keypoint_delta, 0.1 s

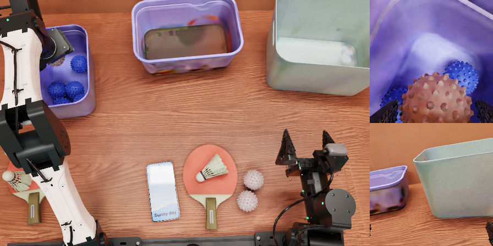R 285 710 231, -3 3 100, 99 16 2, 93. L -364 770 485, -13 94 32, 82 -8 57, 63. Camera 893, 0 94 35, 100 0 0

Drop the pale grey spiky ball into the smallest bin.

R500500500500500500500500500 L508500504521498510485502496
